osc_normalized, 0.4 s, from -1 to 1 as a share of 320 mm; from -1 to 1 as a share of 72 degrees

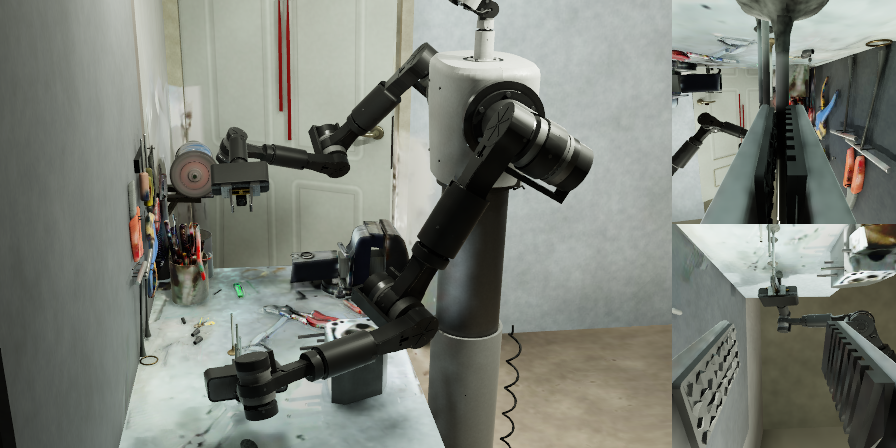R 557 -96 279, -4 92 -40, -100 -3 2, 38. L 570 364 97, 16 -96 -25, 99 16 0, 4. Camera 521 1776 909, -10 -93 -34, -99 10 0

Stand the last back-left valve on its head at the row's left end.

[0.000, 0.000, 0.000, 0.000, 0.000, 0.000, 0.04, 0.001, -0.001, -0.014, 0.002, -0.004, 0.000, 1.00]
